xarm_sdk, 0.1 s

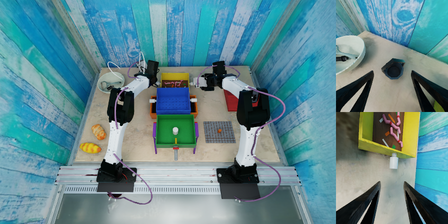R 540 -166 83, 53 41 -74, 80 4 60, 43. L 608 219 94, 70 46 -55, 54 -84 -2, 78. Camera -108 22 852, 49 3 -87, 1 -100 -2
right.set_servo_cartesian([539.9, -165.7, 82.7, 141.4, -17.6, 106.7])
right.set_gripper_position(406)
left.set_servo_cartesian([608.3, 219.0, 93.9, -177.5, -56.9, 30.4])
left.set_gripper_position(730)

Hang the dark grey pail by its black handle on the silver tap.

right.set_servo_cartesian([555.0, -146.6, 76.4, 137.8, -22.7, 110.3])
right.set_gripper_position(415)
left.set_servo_cartesian([621.7, 223.9, 98.3, -181.5, -60.2, 34.8])
left.set_gripper_position(727)
